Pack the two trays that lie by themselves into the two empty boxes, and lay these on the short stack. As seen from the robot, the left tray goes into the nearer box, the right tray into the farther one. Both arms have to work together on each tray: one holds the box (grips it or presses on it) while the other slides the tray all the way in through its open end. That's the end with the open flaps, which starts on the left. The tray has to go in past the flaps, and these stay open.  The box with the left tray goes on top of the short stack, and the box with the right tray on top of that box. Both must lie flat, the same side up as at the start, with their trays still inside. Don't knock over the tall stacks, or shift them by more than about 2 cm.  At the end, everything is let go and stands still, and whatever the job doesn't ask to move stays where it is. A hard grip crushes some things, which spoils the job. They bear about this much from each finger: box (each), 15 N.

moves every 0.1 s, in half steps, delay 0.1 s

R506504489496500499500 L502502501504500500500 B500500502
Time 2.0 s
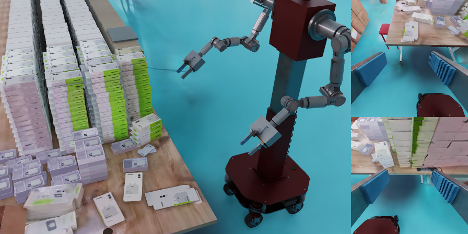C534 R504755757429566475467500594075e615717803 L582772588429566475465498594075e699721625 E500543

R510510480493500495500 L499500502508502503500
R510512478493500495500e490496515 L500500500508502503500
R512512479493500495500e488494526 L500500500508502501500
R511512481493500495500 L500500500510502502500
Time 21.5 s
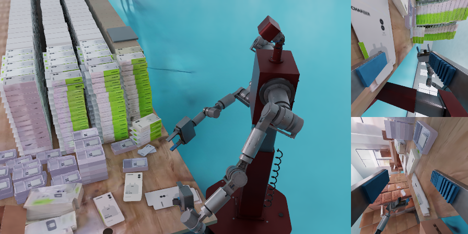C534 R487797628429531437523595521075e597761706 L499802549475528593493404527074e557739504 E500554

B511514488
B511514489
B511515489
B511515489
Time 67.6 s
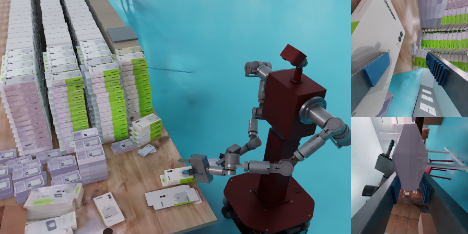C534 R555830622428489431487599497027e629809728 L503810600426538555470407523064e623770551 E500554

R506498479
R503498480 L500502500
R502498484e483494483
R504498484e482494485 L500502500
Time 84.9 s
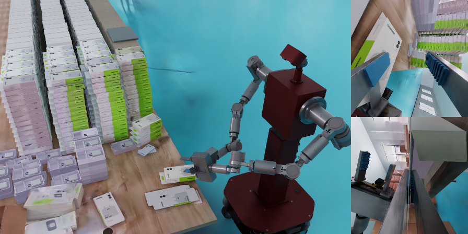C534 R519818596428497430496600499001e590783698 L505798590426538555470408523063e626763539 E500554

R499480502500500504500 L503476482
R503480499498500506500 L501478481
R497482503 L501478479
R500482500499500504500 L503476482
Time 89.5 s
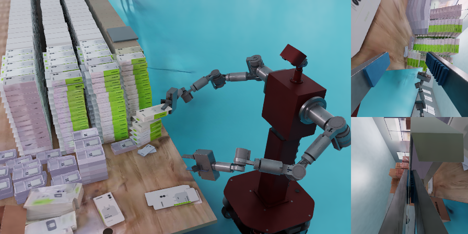C534 R477775685462490408492599493001e565766776 L507785579426538555470407523063e629758532 E500554

R499500508e502498505
hold
hold
hold
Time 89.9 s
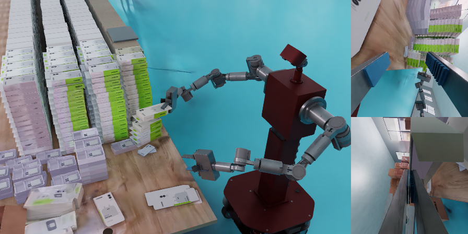C534 R477776687462491408492599494001e565765777 L507785579426538555470407523063e629758532 E500554

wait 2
R494508504501500496500 L507502494500500500510
R489518511 L514506490500500500510
R486520514503500497500 L518506487
R487518512 L518506487
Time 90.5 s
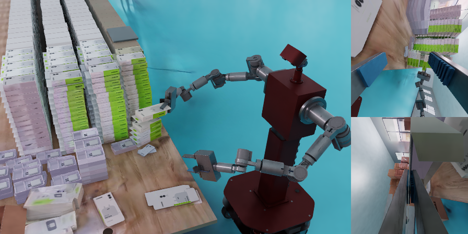C534 R475778689461493408494600495001e564766775 L509785578426538556470407523073e630758530 E500554

R487518512501500496500 L518506487
R487518512 L518508487
R489518513503500497500e497520473 L515506489
R494514504 L518506487501498503500
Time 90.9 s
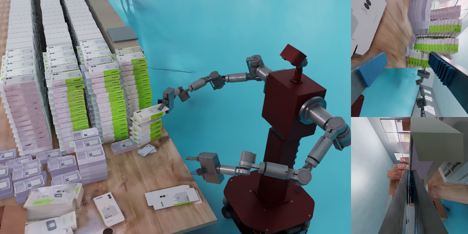C534 R472782692461495408496600497001e563767770 L513786575426538555470407523073e634760526 E500554

R497516501 L521506484
R497512501 L521510482
R495512502 L521508484
R496512500 L521508484
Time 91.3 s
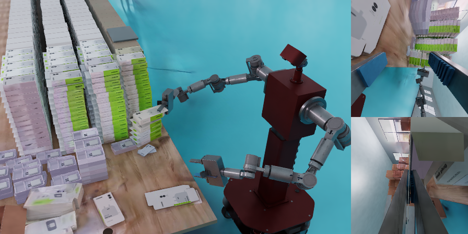C534 R471784693461496408497600497001e563770765 L517788572425537555471407523073e639762523 E500554

R498508499 L515506488
R500506500 L517506489502500501500
R501504498 L520506486
R501504498501500498500 L521510482
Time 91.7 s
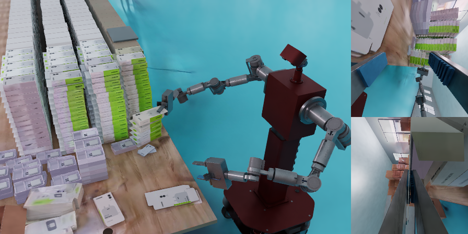C534 R470786693461496408497600497001e562773759 L521789570425536555471407522073e643763520 E500554

R500506500 L523508485501498503500
R500506500 L521506484
L516506487
R500502500 L515506488
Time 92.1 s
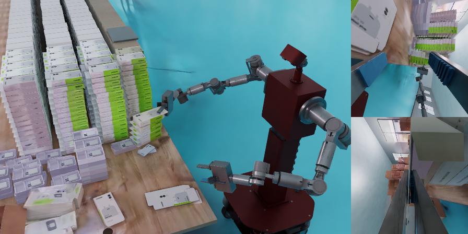C534 R471787693461497408498600497001e562773759 L525791567424535555472406521073e648765517 E500554

R500504500 L520506486
L523508485
R498502499 L523508485
R497502501 L521508484502498501500
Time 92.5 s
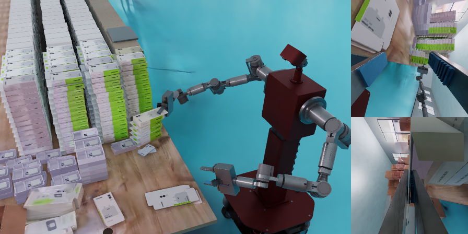C534 R471788693460497408498600498001e562773759 L530792563424535555472406521073e652766515 E500554

R499502502 L515506488
R500502500500498500510 L517506489
R498500499500498500510 L520506486
L521508482
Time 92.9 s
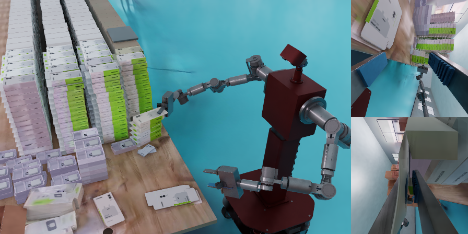C534 R471789693460497408498600498008e562773759 L533794561424534555473406520073e656767513 E500554

Re497490497 L521512482501500503500
Re495482496 L523510485
R499494502 L517504489
R500494500500500500509 L515504488
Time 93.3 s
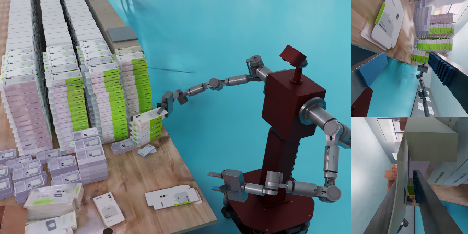C534 R471790693461497408497600498011e561772759 L538796558423533555474406519073e661770512 E500554

R499498502500500500509 L520506486500498500500
L523508485
L521508484502498501500
L521508484
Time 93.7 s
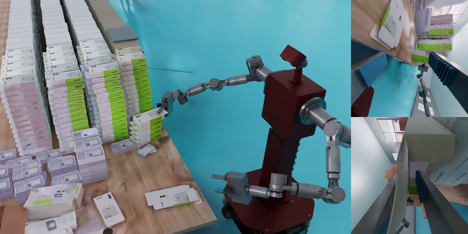C534 R471790693461497408498600498020e561773759 L542797555422532554474405519073e666770510 E500554

L517506489
R511500506 L517506489
R519500513e524544460 L520506486499500502500
R523502513e527542463 L521508484
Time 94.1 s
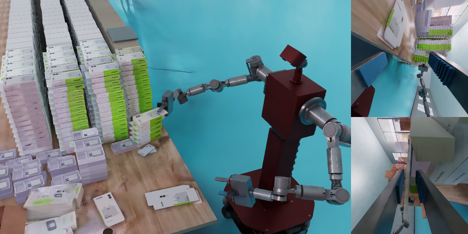C534 R471789695461497408497600498020e562775757 L546798552422532554474405518073e671771510 E500554

R525502507 L523508485
R524500511 L523506485502500501500
R515498510 L515506488
R518500509500500500506 L514504490
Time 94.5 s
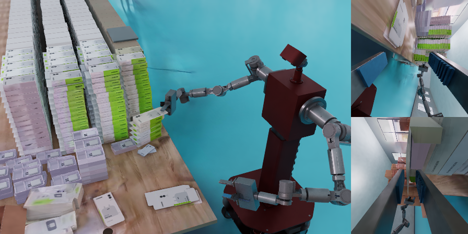C534 R476789697461497408497600498020e567782752 L551800549422531554475405518073e675772510 E500554

R524500511500500500506 L518504487502498501500
R524502511 L520506486
R522500510 L519508488
R522500510 L517506489
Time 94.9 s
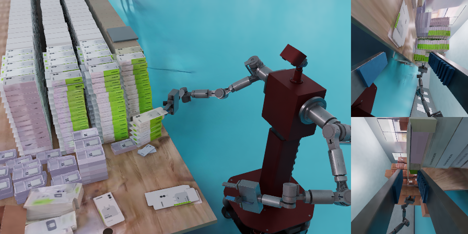C534 R480789699461497408497600498025e570786750 L554801546421530554476405517073e678773510 E500554

R520500510 L514504490
R517500506 L512504490
R509498503 L508502495
R509498499500500500540 L508502495
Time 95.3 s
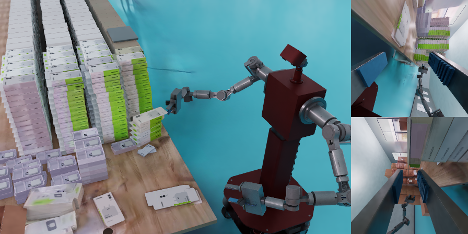C534 R484789701461498408497600499025e574790749 L557802544421530554476405517073e682774510 E500554

R512496496500500500540 L509504493501500503500
R515496495500500500525 L509502493e511510506
R512496496500500500509 L510502495
R510498495 L508502495
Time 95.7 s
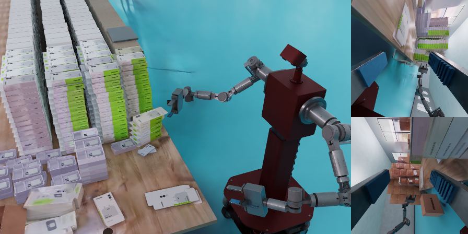C534 R487789701461497408497600498072e576792747 L559803543421529554477404517073e683775510 E500554

R510498495 L508502495
R510498497 L507502494
R508496496 L506502496
R508496496 L505500498
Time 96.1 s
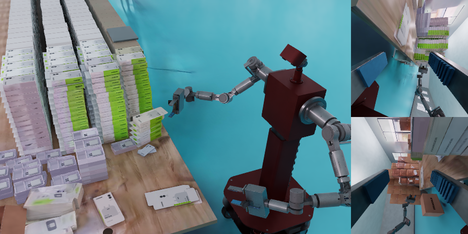C534 R488788701460497408497600498073e577793746 L561803542421528554477404517073e685775511 E500554

R507498498 L506502496
R507498498 L506502496
R508498496 L505500498
R506498496 L506500496
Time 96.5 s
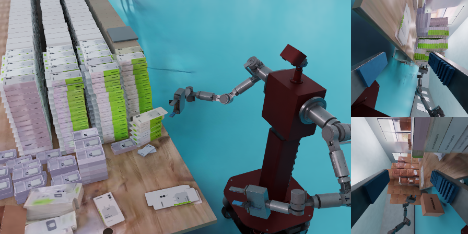C534 R490788700460497408497600498073e578794745 L562804541421528554477404517073e686775511 E500554

R506496496 L506500496500498500500
R507496498 L505502498
R507498498 L505502498
R508498496 L506500496
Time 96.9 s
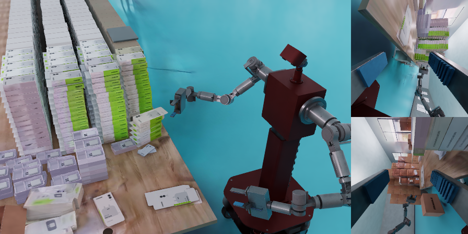C534 R491787700460497408497600498073e579795744 L563804540420529553476404516073e687775511 E500554

R508498496 L506500496
R503498499
hold
hold
